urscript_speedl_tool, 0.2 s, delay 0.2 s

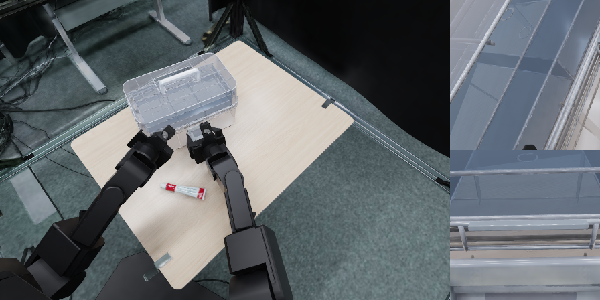R -81 681 459, -46 24 86, 88 0 47, 67. L -174 609 410, 20 39 90, 71 57 -41, 0. Camera 744, 0 86 50, 100 0 0

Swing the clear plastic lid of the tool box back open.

speedl(in_tool([0.000, 0.000, 0.000, 0.00, 0.00, 0.00]), a=5) # right
rq_move(113) # right
speedl(in_tool([0.067, -0.081, -0.016, -0.06, -0.12, 0.04]), a=5) # left
rq_move(255) # left
